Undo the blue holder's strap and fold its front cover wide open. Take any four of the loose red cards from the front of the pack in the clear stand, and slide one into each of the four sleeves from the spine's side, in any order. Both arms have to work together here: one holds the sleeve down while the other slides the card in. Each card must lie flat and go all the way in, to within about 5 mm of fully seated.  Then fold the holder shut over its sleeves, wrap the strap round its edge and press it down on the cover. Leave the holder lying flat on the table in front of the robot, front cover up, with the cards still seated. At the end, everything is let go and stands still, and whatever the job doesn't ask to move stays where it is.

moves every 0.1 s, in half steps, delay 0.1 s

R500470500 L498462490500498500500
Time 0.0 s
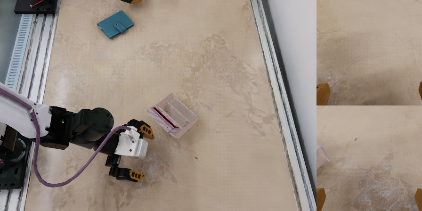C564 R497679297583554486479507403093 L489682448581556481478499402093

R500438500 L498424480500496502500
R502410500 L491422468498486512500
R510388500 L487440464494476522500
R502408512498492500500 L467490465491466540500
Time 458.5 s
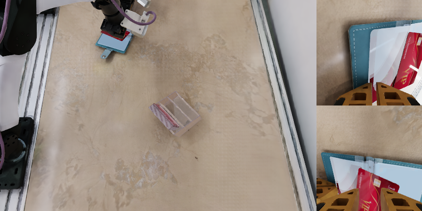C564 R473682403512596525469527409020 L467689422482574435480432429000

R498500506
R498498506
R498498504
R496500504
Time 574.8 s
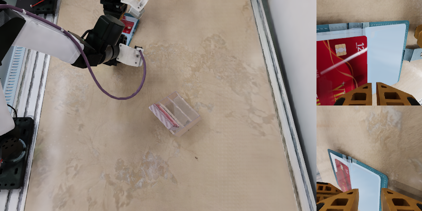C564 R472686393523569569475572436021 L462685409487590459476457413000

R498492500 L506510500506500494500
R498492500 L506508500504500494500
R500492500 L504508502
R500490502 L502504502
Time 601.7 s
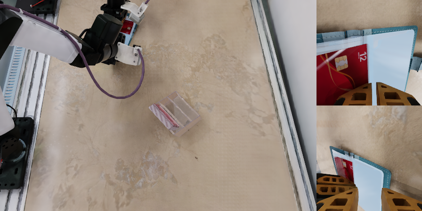C564 R471685393523568569475573436022 L463689408490591460475459412000

L498518506
L498518506506500500500
L498518506506498500500
L498518506506498500500
L498518506506498500500
L498518506506500500500
L498516506506498500500
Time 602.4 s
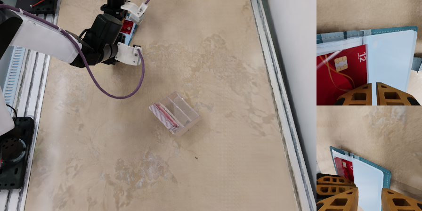C564 R471685393523568569475573436022 L463690408490591460475459412000

L498516506506498500500
L498516506506498500500
L498516506506500500500
L498516506506500500500
L498516506
L496516508
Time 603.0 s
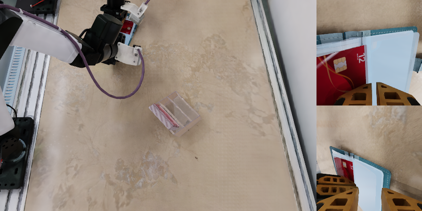C564 R471685393523568569475573436022 L463690407491591460474459412000

L496514506
L496514506
L496514506
L496514508
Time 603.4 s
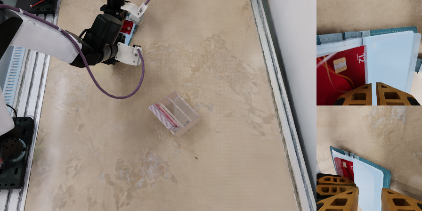C564 R471685393523568569475573436022 L463690407491591460474459412000

R504500506 L498518508
R504502510 L496522508
R508500516500502500500 L498524508
R508494516 L498524508
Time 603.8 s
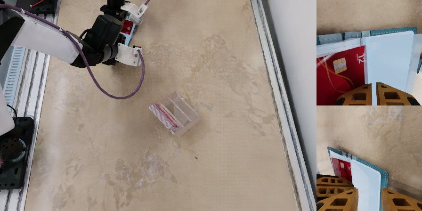C564 R471686393523569569475572436022 L463690407491591460474459413000

R506490514 L496522510
R498490510 L496520510506498502500
R494492508502498500500 L496516508506498504500
R494492508 L496516508506498504500
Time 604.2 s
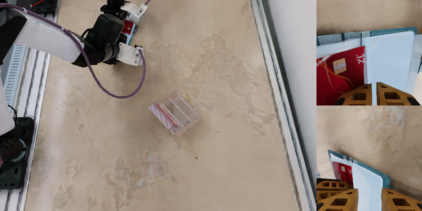C564 R472686394524569569474572436022 L463690407491591460474459413000

R494492508 L496516508506498504500
R494492508 L496516508506498504500
R494492508 L496516508506498504500
R494492506 L496516508506498504500
R496492506 L496516508506498504500
R498492504 L496516508506498504500
R498492502 L496516508506498504500
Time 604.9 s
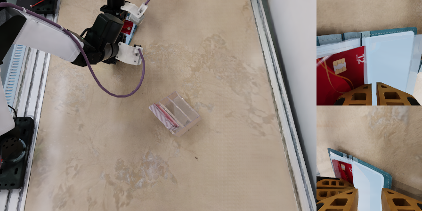C564 R471686395523569569475573436022 L463690407491591460474459413000

R500492502 L496516508506498504500
R500492502 L496516508506498504500
R500492504 L496516508506498504500
R500492502 L496516508506498504500
R500492502 L496516510506498504500
R500492504 L496516508506498504500
R500492504 L496516508506498504500
R500492504 L496516508506498504500
R500492502 L496516508506498504500
R500492502 L496516508506498504500
R500492502 L496516510506498504500
R500492502 L496516510506498504500
R500492502 L496516508506498502500
R500494502 L496516508506498502500
R500494502 L496516508506498504500
R500494502 L496516510506498504500
R500494502 L496516510506498502500
R502488506502498498500 L496516508506498502500
R506484510 L496516510506498504500
R500484512502498496500 L496516510506498504500
R492490512502496498500 L496516510506498502500
R480496512500494500500 L496516510506498502500
R478496516500492500500 L496516508506498502500
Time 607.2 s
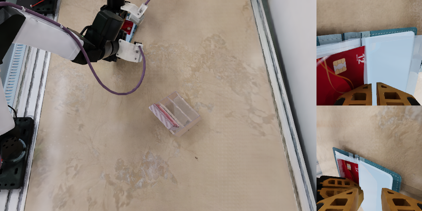C564 R472684396523568570476574437022 L463690407491591460474459413000

R478496514500492500500 L496516508506498504500
R482496512 L496516510506498504500
R484496512 L496516510506500502500
R484494512500494498500 L496516510506500502500
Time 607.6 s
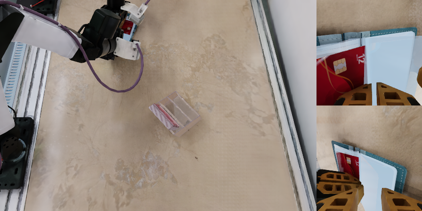C564 R469685398522568570478573436022 L463690407491591460474459412000

R482492514502494498500 L496516510506500502500
R484492514502494498500 L496516510506498504500
R488492510 L496516508506498504500
R492492508 L496516508506498504500
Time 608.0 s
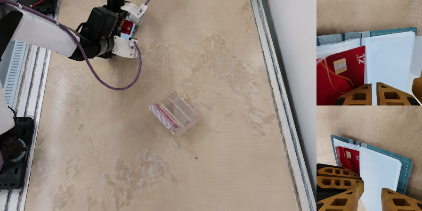C564 R467685399520568570479573435022 L463690407491591460474459412000

R496492506 L496516508506500502500
R496492506 L496516510506500502500
R496492506 L496516510506500502500
R496492506 L496516510506498504500
R496492506 L496516508506498504500
R496492506 L496516508506498504500
R496492506 L496516508506500502500
R496492506 L496516508506500502500
R500492504 L496516510506500502500
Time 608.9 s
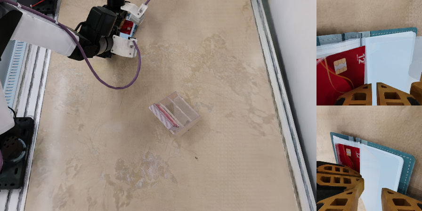C564 R466685400520568570479573435022 L463690407491591460474459412000

R500492502 L496516508506500504500
R500492502 L496516508506500502500
R502492502 L496516508506498504500
R500492502 L496516508506498504500
R502492502 L496516508
R500492502 L496516508506500502500
R502492502 L496516508506500504500
R500492502 L496516508506500504500
R500492502 L496516508506500502500
R500492502 L498516508
R500492502 L496516508
R500492502 L496516508506498504500
R500492502 L496516508506498504500
R500492502 L496516508506500502500
R502492502 L496502508506500502500
R502494502 L496488506506500502500
R502494502 L498476508502500504500
R500496502 L498462508496500504500
R504492502500506502500 L502454522488500506500
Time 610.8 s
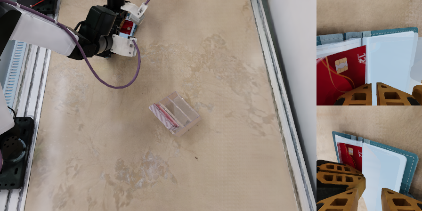C564 R466684400520567571480574436022 L463690408491591461475460412000

R506490500496514504500 L509444532478500508500
R512486504496516504500 L519440550466500507500
R516486504494514504500 L521440558458502507500
R524494502490512504504 L515448558454506507500
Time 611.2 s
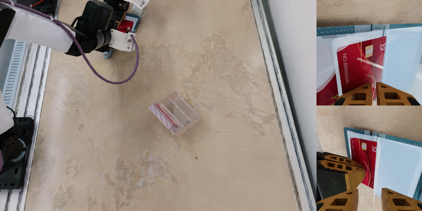C564 R465679404521565573480576439022 L465687415488589455479454414000

R528504503488512506500 L509456554452508509500
R530510505486510506507 L501468538460510509500
R530522505484510506505 L498470524468510507500
R530538503482510508506 L496466504476510504500
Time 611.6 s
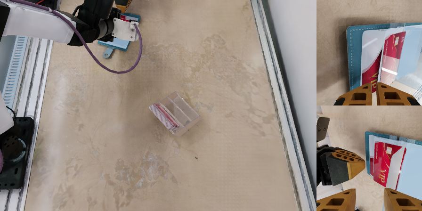C564 R469671408523562576481579442028 L468685427485581443482441422000

R528556503480510510500 L496466494480506502500
R528574501478510512500 L496470490484502502500
R528580499478510512500 L498472490486500504500
R528580497478510512500 L498474492486498504500
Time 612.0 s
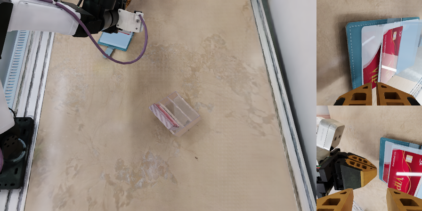C564 R473669413523561576481580442033 L467684427483579440478438424000

R528578495480510510500 L498474492486498504500
R522574488480510510500 L500474492486498504500
R520574484480510510500 L500474492486498504500
R522576484480510510500 L500474492486498504500
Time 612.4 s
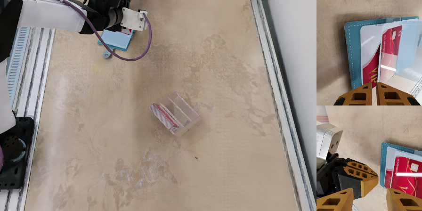C564 R475670416523562575481579442033 L467684427483578440478438425000

R522576486482510508500 L500474492488498504500
R522578484482510508500 L500474492488498504500
R520578484482510508500 L500474492488498504500
R520574484482510508500 L500474492488498504500
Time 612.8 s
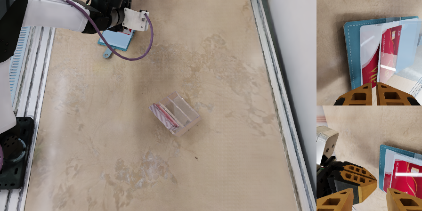C564 R476673417522562575480578441033 L467684427483578440478438425000

R520570484484510508500 L500474492488498504500
R518566482484510506500 L500474492488498504500
R518566480484510506500 L502478494488498504500
R518564480484510506500 L500486496492498502500
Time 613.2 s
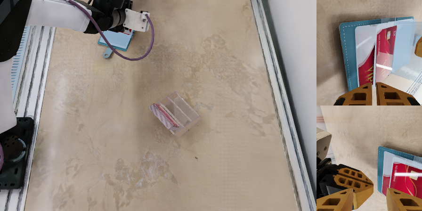C564 R476674418522563575480578440033 L467682427483577438478436427000

R516562480484510506500 L498492498
R516562480484510506500 L496498498
R518562480484510506500
R516562480484508506500
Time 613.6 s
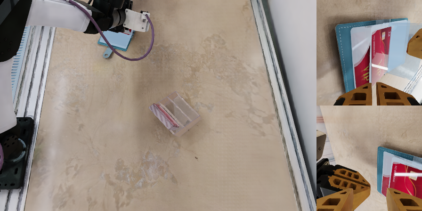C564 R476674418522563574480578440033 L468681426483575436479434428000

R516562480484510506500
R516564480484510506500
R516564480484510508500
R516564480484510506500
R516564480484508506500
R516564480484508506500
R516564480484510506500
R516564480484510508500
R516562480484510508500
R516562480484508506500
R514564478484508506500
R514564478484510508500
R514566478484510508500
R514564478484510508500
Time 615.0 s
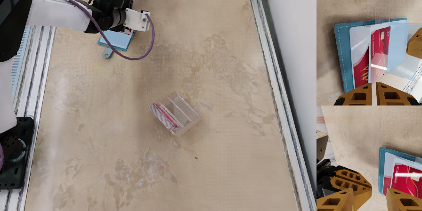C564 R476674418522563575480578441033 L467681426483575436479434428000

R514564478484508508500
R514566478484508508500
R514566478484508508500
R514564478484510508500
R514564478484510508500
R514564478484508508500
R514566478484508508500
R514564478484508508500
R514566478484510508500
R512552474484510508500
R511540468484508508500
R509528464484508508500
R507516460484508508500
R507514464486508506500
R509512468488508504500
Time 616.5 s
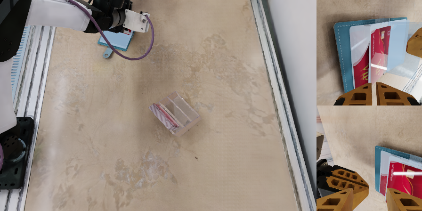C564 R476674417521565573479576439033 L467681426483575436479434428000

R511520472488508504500
R511530472486508506500
R511532470486508506500
R513530472488508504500
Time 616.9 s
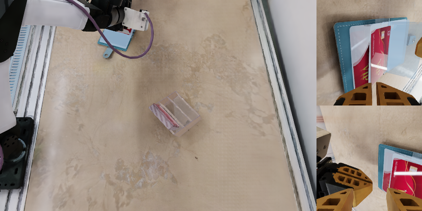C564 R475672417522564574479577439033 L467681426483575436479434428000

R513528472488508504500
R512528474488508504500
R512528474488508504500
R512528474488508504500
R512528474488508504500
R513528472488508504500
R512526474488508504500
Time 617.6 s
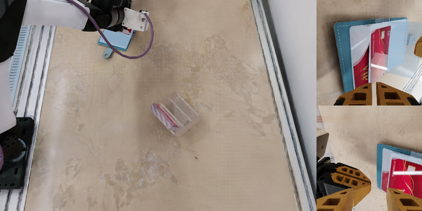C564 R475673416521565573479576438033 L467681426483575436479434428000

R512522478490506502500
R510520482492506502500
R508518486494506502500
R510516486494506502500
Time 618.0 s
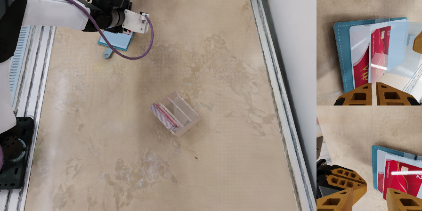C564 R476674415521567571477574437033 L467681426483575436479434428000

R510516486494504502500
R510516486494504502500
R508516486494504502500
R508516486494504500500
R508516486494504500500
R510514488496504500500
R508514488496504500500
R510514486494504500500
R504496478494504502492
R501478468494502502492
R495472452494502502487
R491476442494502502491
R483498432496500500488
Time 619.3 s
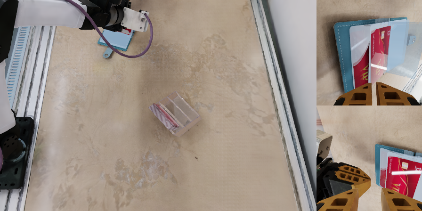C564 R476668412523566571477575438019 L467681426483575436479434428000

R477522426496498502493
R477544430494498502494
R485542446
R491544470
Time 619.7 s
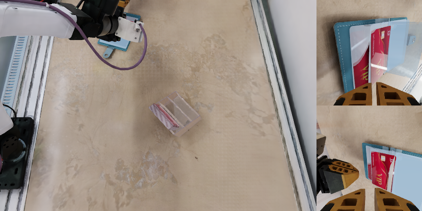C564 R473669401524569569474573436006 L467681426483575436479434428000

R494546486502494498500
R496546494502494498500
R500540498502494500500
R498548496500494502496
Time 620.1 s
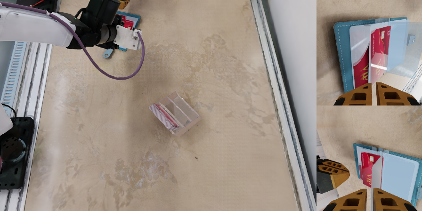C564 R472672398525568569476574437004 L467681426483575436479434428000

R496558494498494504500
R494566492496496504500
R492568492494496506500
R494564492496496506500
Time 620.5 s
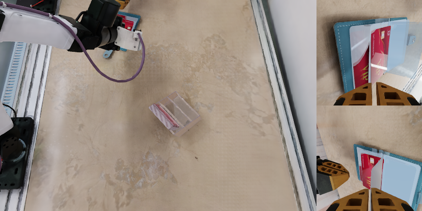C564 R472674399525566570477575438000 L467681426483575436479434428000

R494560494496496504500
R494556492496496504500
R492552490496496506500
R494544492494498506500
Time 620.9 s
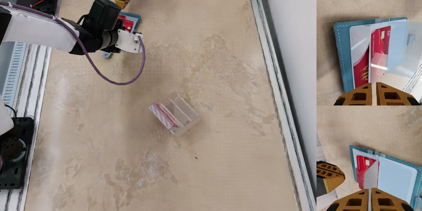C564 R472677399525566571477575438000 L467681426483575436479434428000

R494540490494498506500
R494542490494498506500
R494542490494498506500
R494542490494498506500
R494542490494498506500
R494540490494498506500
R494538490494498506500
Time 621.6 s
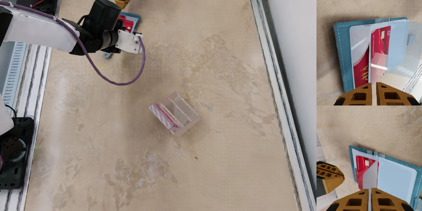C564 R472678399525566570477575438000 L467681426483575436479434428000

R496528492
R496518494
R496516496
R496516496
R496516496
R496516496
R496516496
R496514496
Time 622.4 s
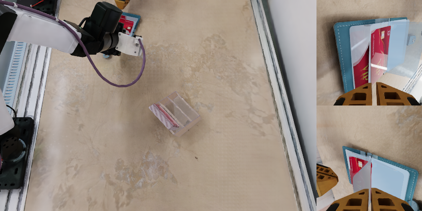C564 R472680398524568569476573437000 L467681426483575436479434428000

R498512496
R498506496
hold
hold
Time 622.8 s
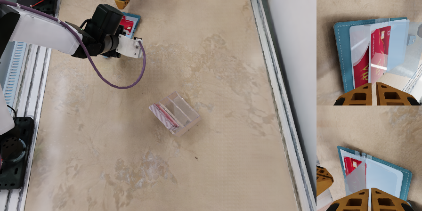C564 R472682398523569569475572436000 L467681426483575436479434428000

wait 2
R506502516500502500500
R509506532498502500500
R515506546
R521494558
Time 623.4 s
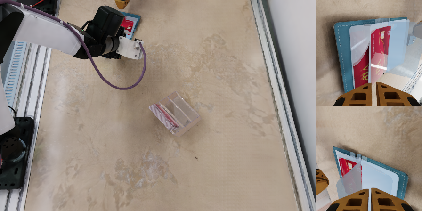C564 R472684398522570568474571435000 L467681426483575436479434428000

R519486562
R515490554
R513496540498508502500
R511500528496508502500
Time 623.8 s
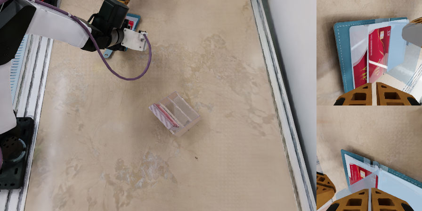C564 R475684407521568570477573436000 L467681426483575436479434428000

R512500524496508502500
R512500524496508502500
R512502524496508502500
R510502522496508502500
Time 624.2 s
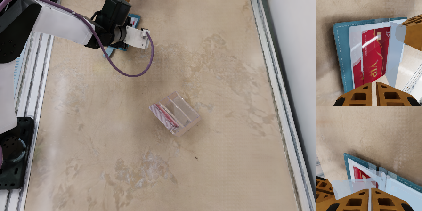C564 R476685410521568570477573436000 L467681426483575436479434428000

R506500516494508502500
R504500512494508502500
R502496510496506500500
R502492510
